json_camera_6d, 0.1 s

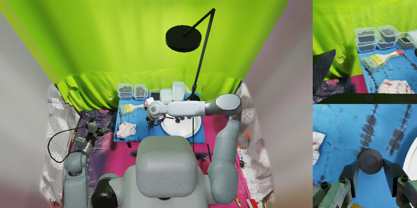R -32 110 1258, -12 28 95, 91 -34 21, 34. L -309 86 1098, 24 -65 72, 97 21 -14, 101. Camera 1216, -1 -54 -84
{"right": {"position": [-0.032, 0.110, 1.258], "rotation": [-0.388, -0.896, 0.215, 0.914, -0.344, 0.214], "gripper": 0.034}, "left": {"position": [-0.309, 0.086, 1.098], "rotation": [0.059, -0.730, -0.681, 0.969, 0.205, -0.136], "gripper": 0.101}}

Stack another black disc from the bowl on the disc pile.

{"right": {"position": [-0.036, 0.113, 1.263], "rotation": [-0.390, -0.896, 0.210, 0.913, -0.348, 0.212], "gripper": 0.025}, "left": {"position": [-0.309, 0.086, 1.098], "rotation": [0.059, -0.730, -0.681, 0.969, 0.205, -0.136], "gripper": 0.101}}
